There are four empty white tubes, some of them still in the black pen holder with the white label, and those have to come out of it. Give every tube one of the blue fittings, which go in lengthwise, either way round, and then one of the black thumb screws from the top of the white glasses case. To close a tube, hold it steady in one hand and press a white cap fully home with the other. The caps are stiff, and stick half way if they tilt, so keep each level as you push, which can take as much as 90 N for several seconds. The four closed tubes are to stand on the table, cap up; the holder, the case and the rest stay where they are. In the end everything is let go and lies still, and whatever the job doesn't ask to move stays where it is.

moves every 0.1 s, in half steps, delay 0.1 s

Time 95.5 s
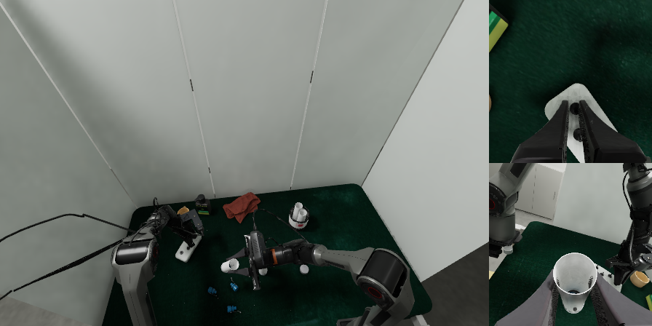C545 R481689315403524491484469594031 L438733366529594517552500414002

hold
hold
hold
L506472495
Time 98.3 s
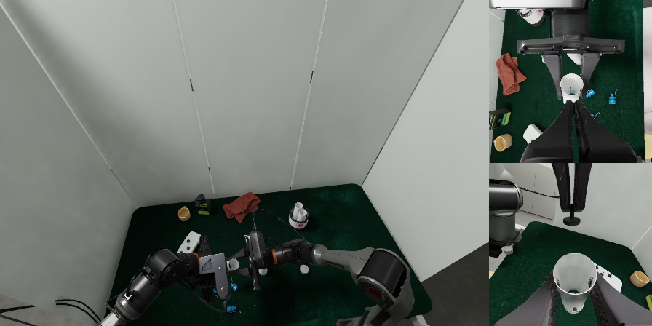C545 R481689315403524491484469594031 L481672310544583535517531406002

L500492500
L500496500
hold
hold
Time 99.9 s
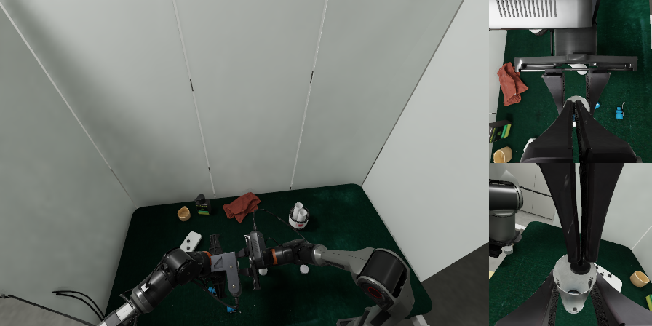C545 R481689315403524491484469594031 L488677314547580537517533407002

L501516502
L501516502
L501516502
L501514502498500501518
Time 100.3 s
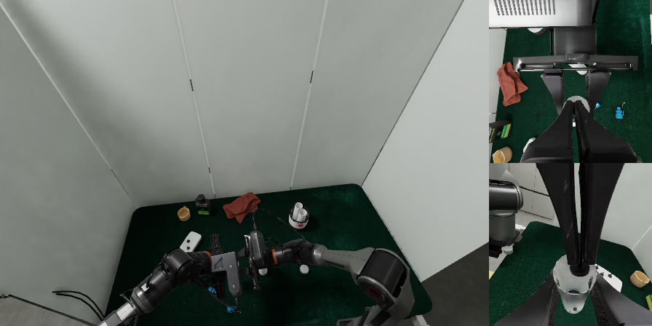C545 R481689315403524491484469594031 L488678314547581537517533407002

L501510502498500501518
L501504502500500500512
hold
hold
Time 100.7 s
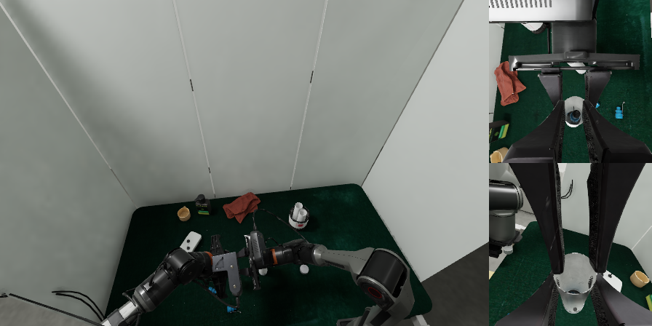C545 R481689315403524491484469594031 L488679314546581536517532407018

hold
R524520503499502498490
R547540508495504496490
R551544508495504496490
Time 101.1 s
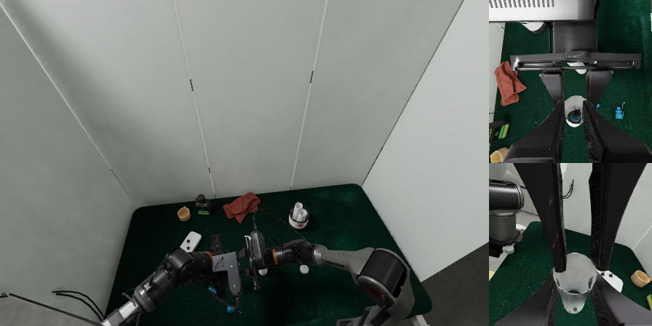C545 R483691315404525491484470594031 L488679314546581536517532407018

R561540496490506494490 L516510501501496493500
R570536482486508489490 L533520503501492484500
R579536473482510487490 L546526506500488478500
R558526477487506491490 L539516502499490480500
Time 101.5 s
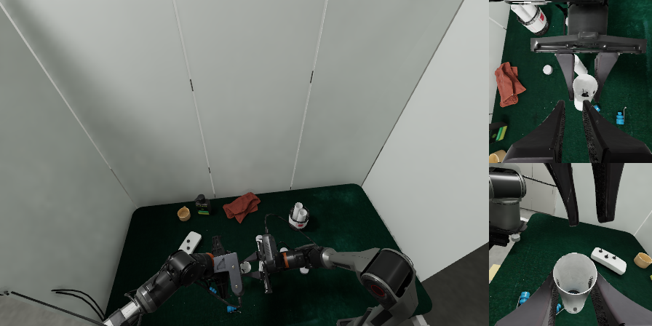C545 R492696315404528494487476596031 L490681315549579538521532408018

R558528477486510489490 L538516501499490480500
R564532476483512488490 L542520499498488479500
R577538474479516486490 L548526498498486474500
R558532482486512489490 L535518498497490481500
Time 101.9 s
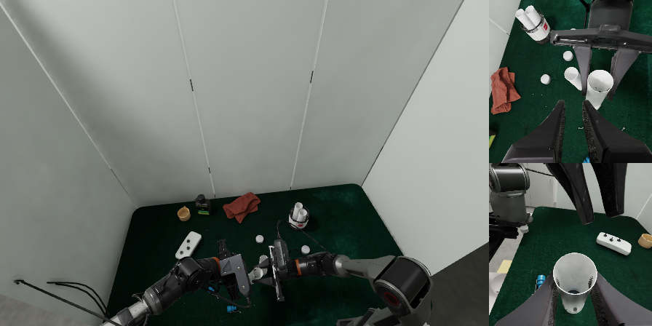C545 R502700311405532498492485599031 L496685315554573541530529409018

R557536489486514487490 L537522497496490479540
R563544497486518482490 L542530494497488477540
R567550500486522480490 L546534493496486475528
R569560508485522479490 L546544490494482474509
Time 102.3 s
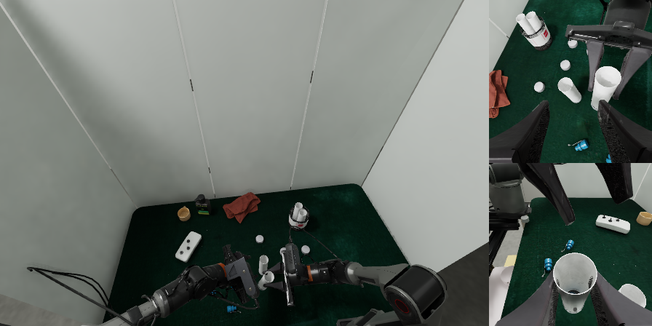C545 R512705310408538503501493600031 L502691315559568544539524411056

R570564514487524480490 L550554488493482472500
R567562517490522480490 L549556486493482472500
R549572509494514483490 L545560486494484476500
R532582502495508487490 L542562485494482476500
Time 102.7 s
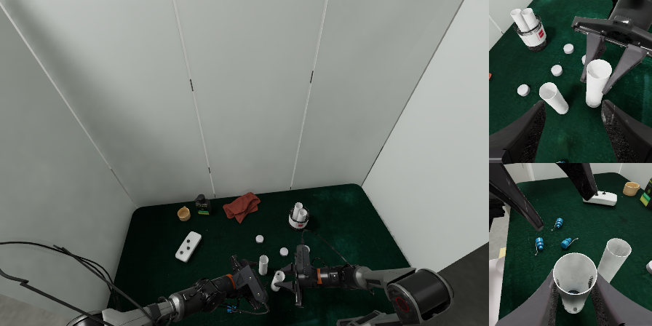C545 R522713312412546513514499599031 L510701313563561547550514414061

R521578498497504490490 L536556486494484480500
R513546498 L532560484497486481500
R506522499 L528558484498488483500
R504510494 L525558483498490483500
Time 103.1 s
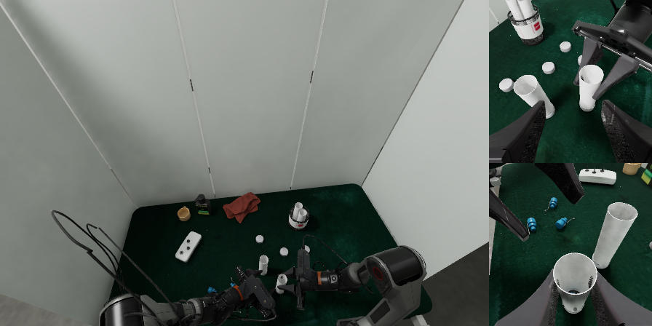C545 R525723313415550515516499599031 L515714310564556552559507420061

R504508491 L519536488498492487500
R504508491 L514528488499494489500
R504508491 L512526487502496490500
R504506494 L511528486501498493500
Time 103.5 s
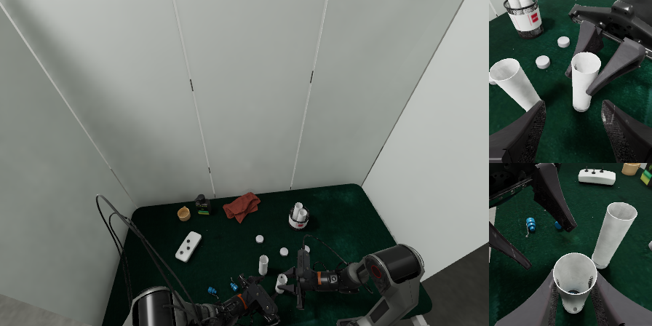C545 R525723313415550515517499599031 L517721309565553555563504422061

R504506494 L509522487501498493500
R504506495 L507516487501498493500
R503504496 L505514488501500493500
R503504496 L506514490
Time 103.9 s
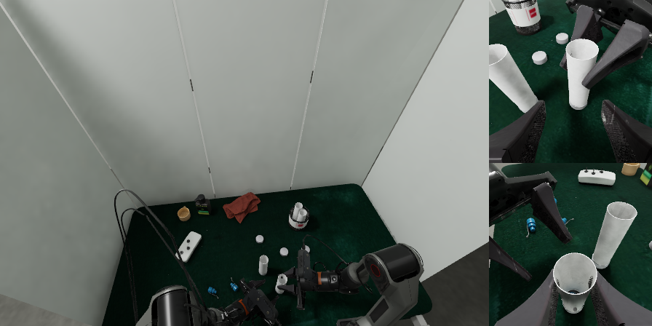C545 R525723313415550515517500599031 L518724308565551556564503423061

R502504499 L506514490500500496500
R502504499 L507514487
R502504499 L507508487
R502504499 L504504491
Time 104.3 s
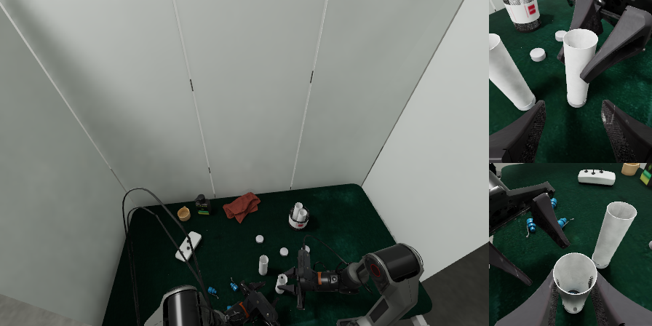C545 R525723313415550515517500599031 L518727307565550557564503424061

R502504499 L504500494
R502504499 L504498494
L504498494
L504498494
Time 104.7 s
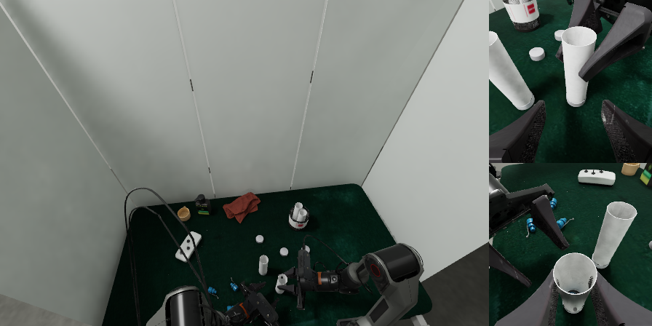C545 R525723313415550515517500599031 L518728306565550557564502424061

L503498496
hold
hold
hold
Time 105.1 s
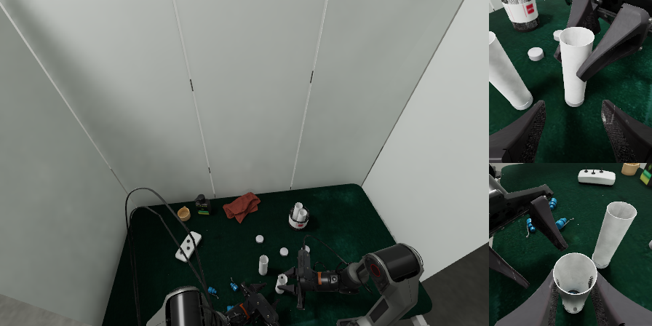C545 R525723313415550515517500599031 L519727306566550556564502423061

R502502499499500498526 L522510513
R502502499499500498526 L544522529
R500502500500500500522 L556528539
R494490501501500506505 L554526540
R509464500500500509500 L543524532
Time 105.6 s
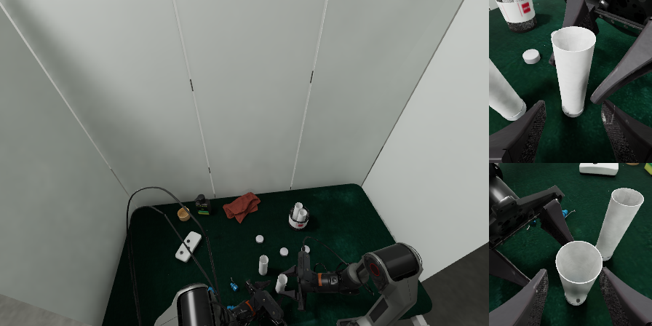C545 R526726312417554514517501599056 L524731310566550557565502424061

R526442498499500512500 L533520526
R534436487489508505500 L522512516
R533444477481514498500 L512506510
R520454478473524496500 L508502507
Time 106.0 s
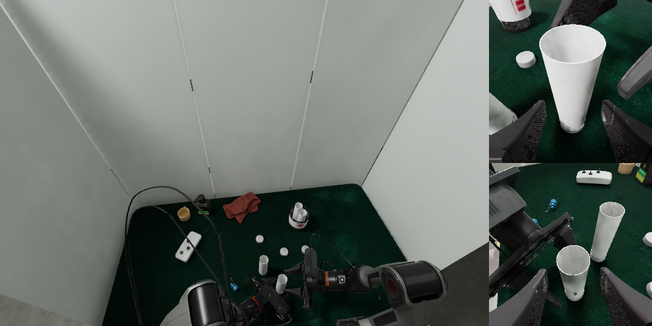C545 R530716311415551515520505598056 L529734313566550557564502424061

R509462487470530498500 L505500506
R491454513476534506500 L505500506
R478440536486534512500 L505500506
R477442543495526512500 L505500504
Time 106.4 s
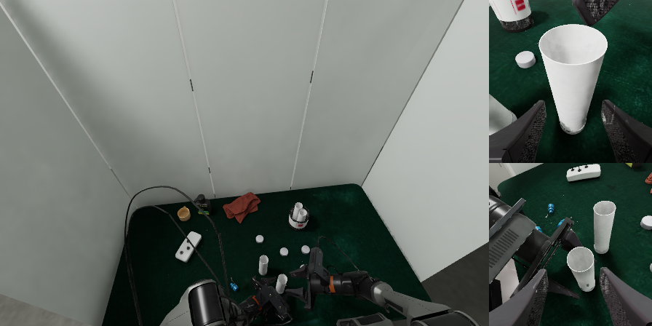C545 R531712310418554519535519592056 L529734313566550556564502424061

R474436556503524514500 L504500503500500500460
R471432562508520516500 L501500502500500500460
R467428566513518516500 L500500500500500500460
R462424571515518517505 L500500500500500500469
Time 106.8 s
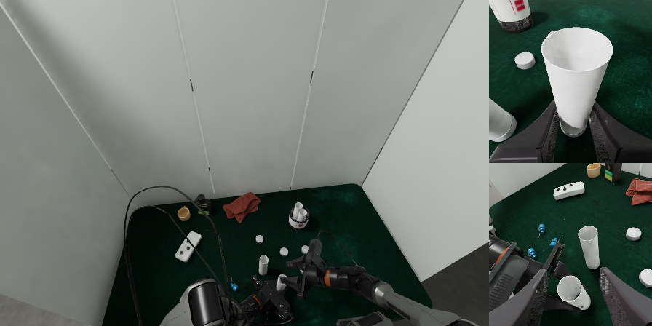C545 R527704317418550529544522587056 L529734314566550556564501423031

R462426571514516515505 L500500500500500500469
R462432571514514513500 L500500500500500500469
R459436570514514513500
R458438571515512512500
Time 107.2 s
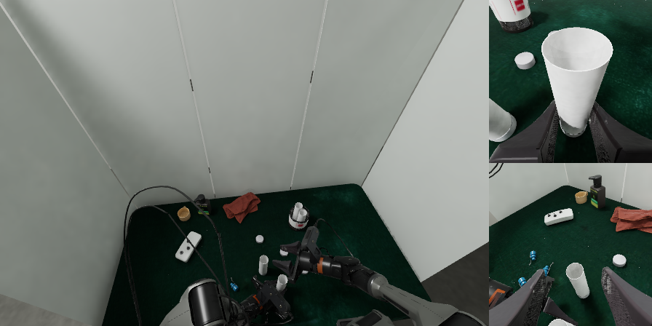C545 R522694328418542539550520584060 L529734314566550556564501423031

R457440569514512511500
R452442569514512511500
R450444568513512509500
R449446567513512509500
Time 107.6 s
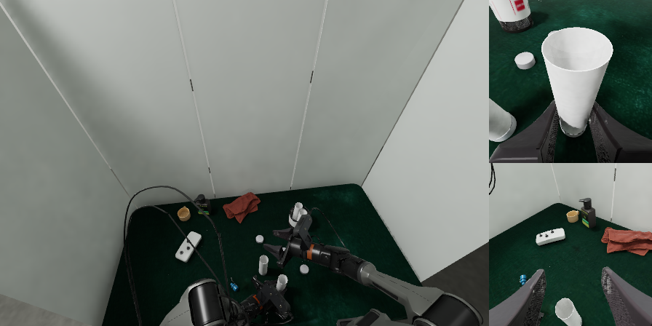C545 R515687339419536546555517582060 L529734314566550556564501423031

R444450567511512508500
R440456567508512507500
R439458565507514505500
R441474566501516502500
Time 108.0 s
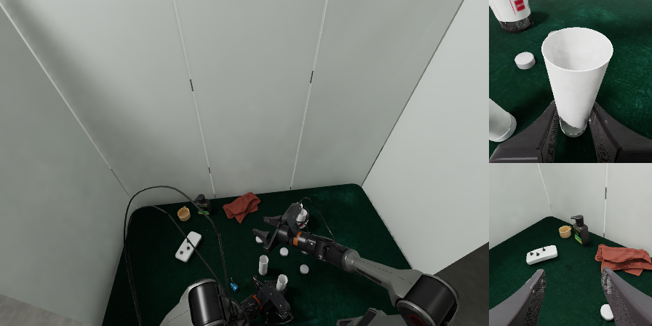C545 R506682350422532553560515579060 L529734314566550556564501423031

R441488566495518496500
R443500565493520495500
R452518560486520489500
R459534557479522486500
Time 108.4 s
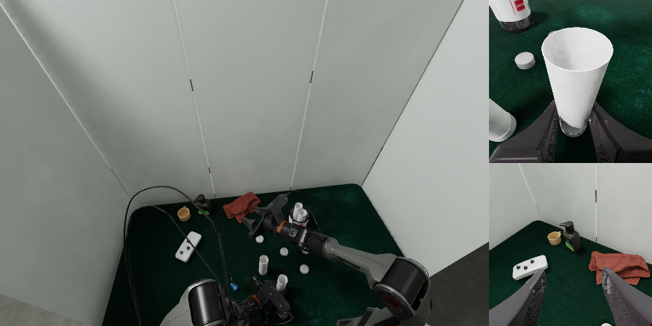C545 R497683361429537560568515572060 L529734314566550556564501423031

R472528541483516488500
R479538533479514486500
R483546533474516484500
R485532523480512488500
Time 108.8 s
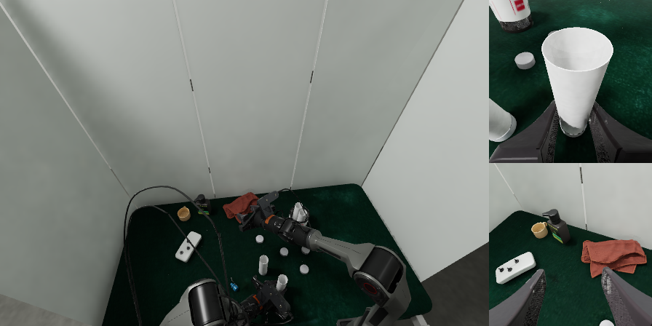C545 R494692368440551561577517562060 L529734314566550556564501423031

R493540517478514487500
R497546517474516484500
R505556518469516480500
R512562514467518479500
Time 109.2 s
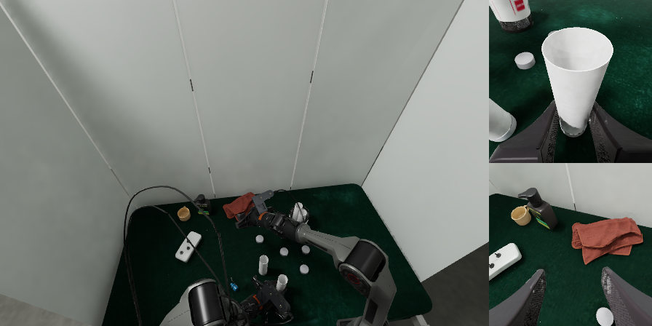C545 R494703372453569556585516551060 L529734314566550556564501423031

R519562506465518480500
R524558503465518480500
R531554500463518481500
R535552498462518479500
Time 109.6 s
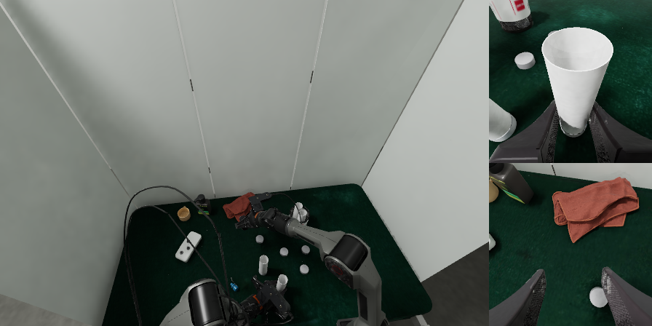C545 R498715372467583545591514540060 L529734314566550556564501423031

R534548492462518479500
R533544485463516481500
R521524489476512488500
R518518486477512489500
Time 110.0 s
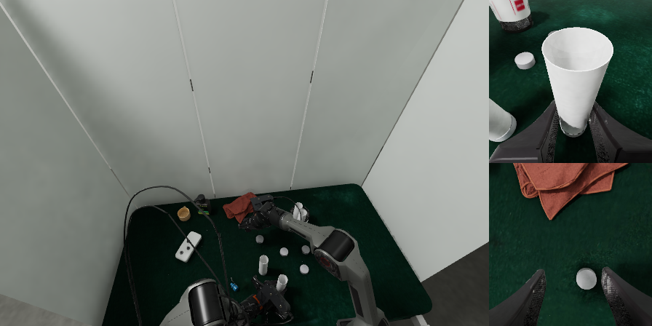C545 R504725370483594529595509528060 L529734314566550556564501423031

R514514488478510491500
R514514488478512491500
R511506490484508495500
R509502491487508496500
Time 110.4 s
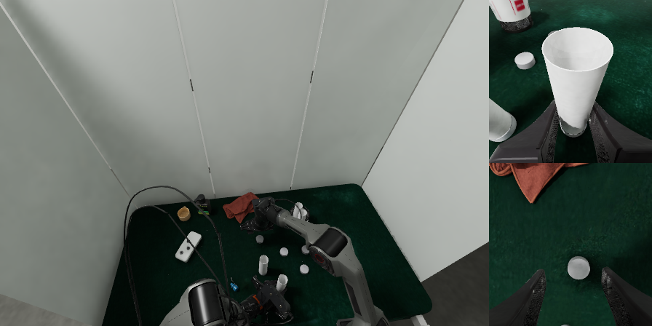C545 R508729367491598517597505523060 L529734314566550556564501423031

R505500493489506497500
R504500491487506497500
R504500491487506497500
R504498491487506497500
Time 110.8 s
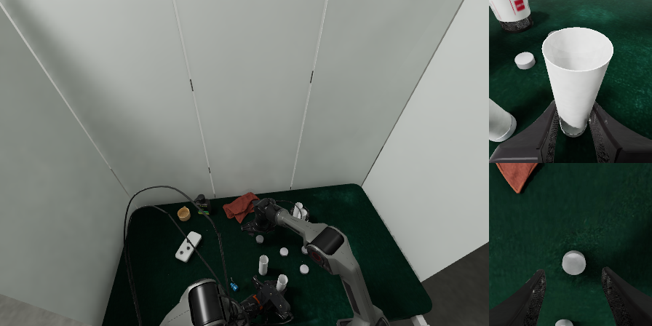C545 R510731366495599510598503520060 L529734314566550556564501423031

R505498493489506497500
R502496495492506497500
R499494498496504500500
R496490500
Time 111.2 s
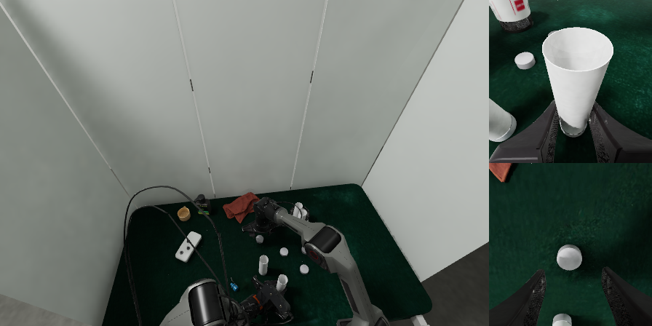C545 R511733364499600504598501518060 L529734314566550556564501423031

R493488504
R493488504
R493488504
R495490503
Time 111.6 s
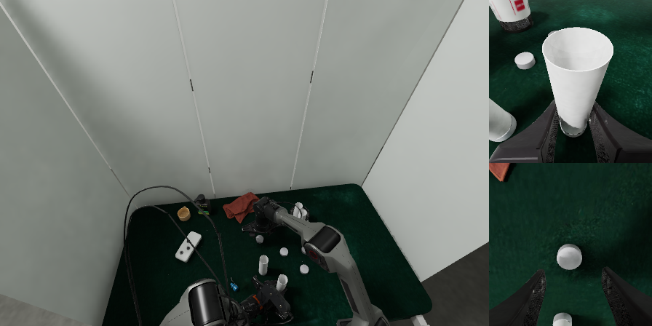C545 R511733364498600504598501517060 L529734314566550556564501423031

R496492502
R498494501
R501496502
hold
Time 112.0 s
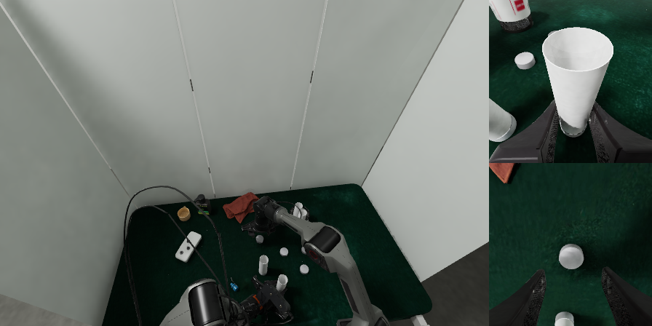C545 R511732364498600504599502517060 L529734314566550556564501423031

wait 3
R496522500495500496500
R493548499489500492500
R495562498489500492500
R498570492490498494500
R499556494495498496500
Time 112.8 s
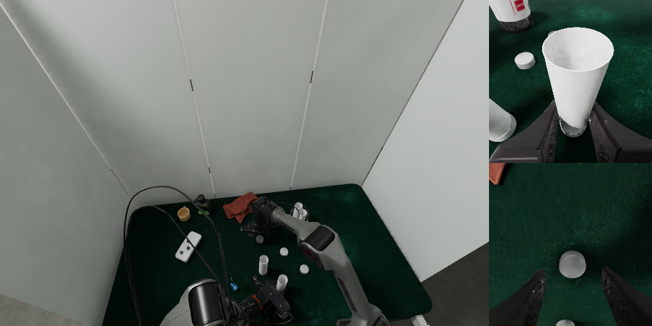C545 R510737365500600500599500516060 L529734314566550556564501423031

R496544497
R497530499
R499524498
R501518497
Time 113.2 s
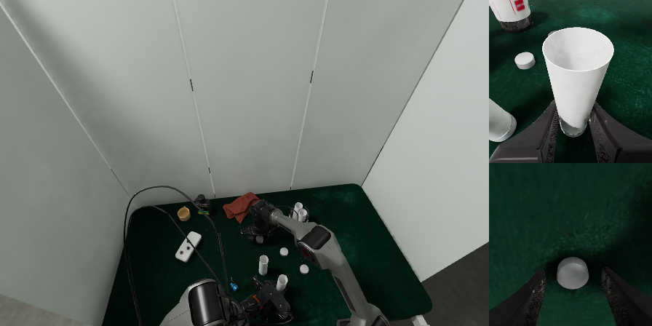C545 R510742364501600499599499516060 L529734314566550556564501423031

R501518497
R500518496
R500516496
R501514497499500498460
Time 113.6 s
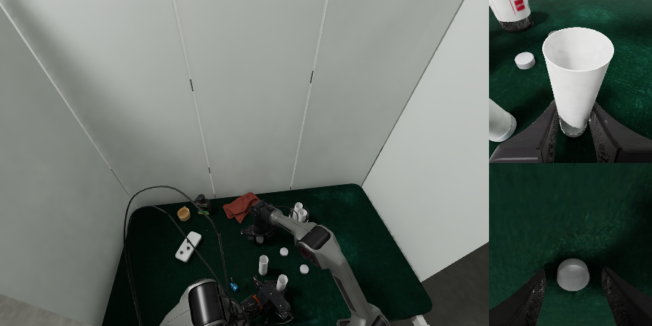C545 R510743364501600499599499516060 L529734314566550556564501423031

R502508499499500498460
R500504500500500500460
R500500500500500500468
R500500500500500500468
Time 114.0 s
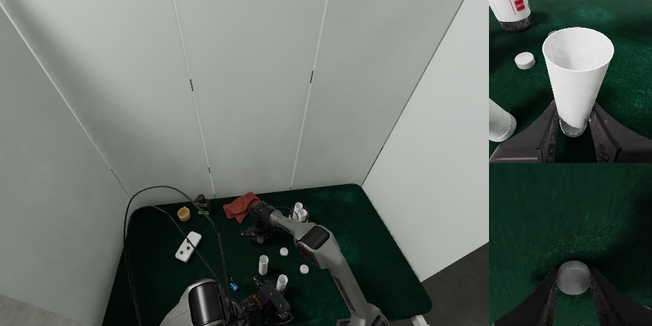C545 R510744364502600498599499516034 L529734314566550556564501423031

R500500500500500500468
R499472498
R498442496501502502490
R494410480505512504490
R491380469508520507490
R490370449510528511490
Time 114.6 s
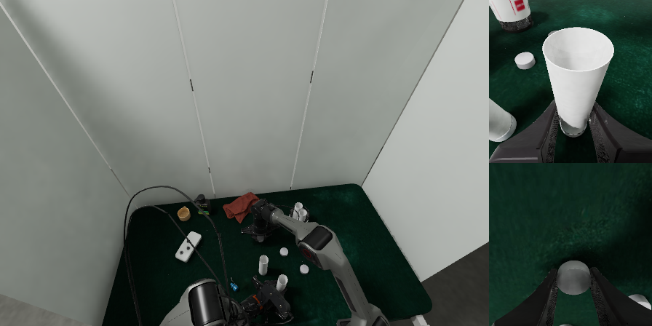C545 R510737363500600500599500513034 L529734314566550556564501423031

R494374436508530512490
R502382425506534512490
R508386419506536512490
R519400410502540513490
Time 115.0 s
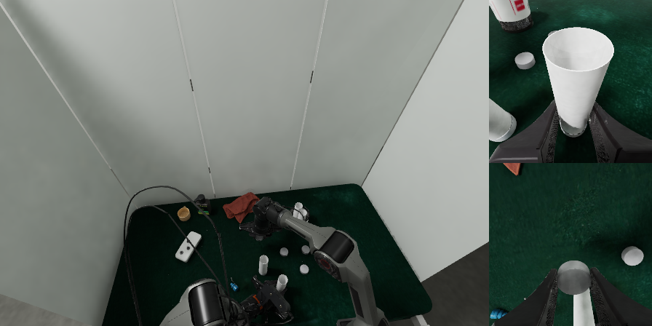C545 R509718354494600506600506496034 L529734314566550556564501423031

R524412402499542512490
R531438403496542506490
R533458407493540504490
R530474426494532501490
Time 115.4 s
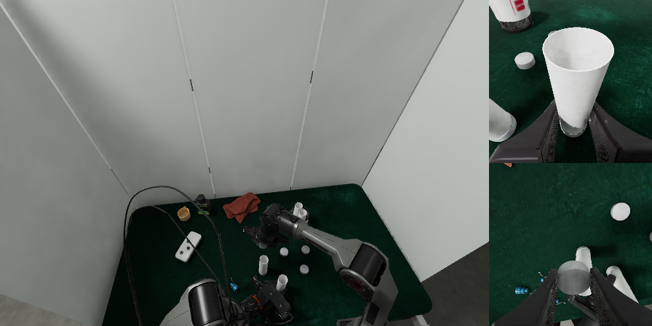C545 R512705340491599508596511473034 L529734314566550556564501423031

R535488428492530497490
R539498426491532496490
R535500437491528496490
R535504442490526494490
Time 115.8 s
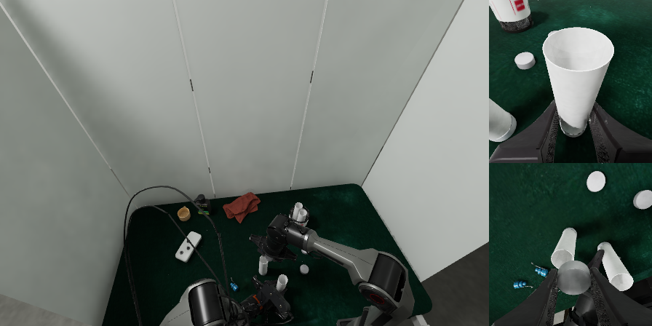C545 R517704328493600505589509456034 L529734314566550556564501423031

R535504446492524493490
R535506446492522493490
R528504454495520494490
R525504465495514496490
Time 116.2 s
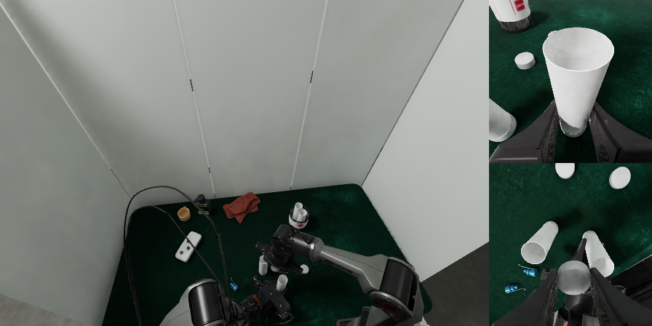C545 R522706320497600502583504444034 L529734314566550556564501423031

R521506471495512496490
R518506478496508497490
R512506480498508496490
R511504481499506498490
